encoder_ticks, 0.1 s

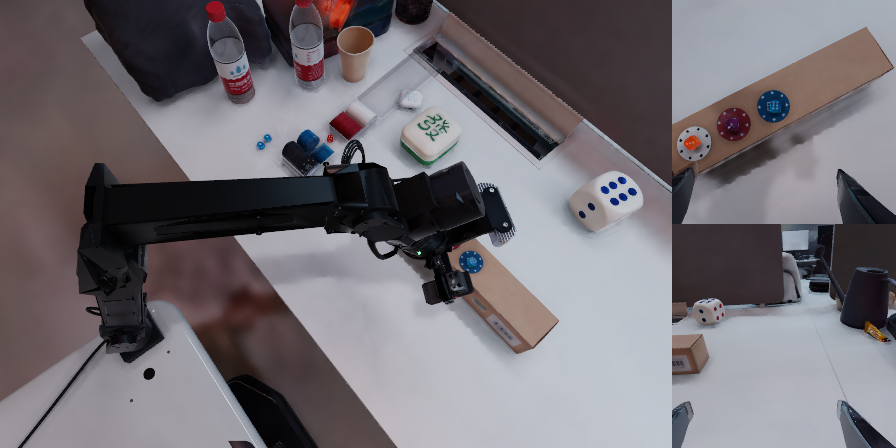R joints -1 0 0 -1 -2 1, 247 -299 152, 100 3 -5, 3 -100 -3, 88. L joints -28 110 104 -48 -2 0, 447 72 168, 49 -25 -84, -45 -89 0, 88. Camera 198 6 747, 24 31 -92, 79 -61 0
2036,2048,2047,2036,2030,2064,88,1731,3298,3228,1500,2026,2046,88

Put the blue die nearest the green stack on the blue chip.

2036,2048,2047,2036,2030,2064,88,1729,3282,3211,1517,2019,2048,88
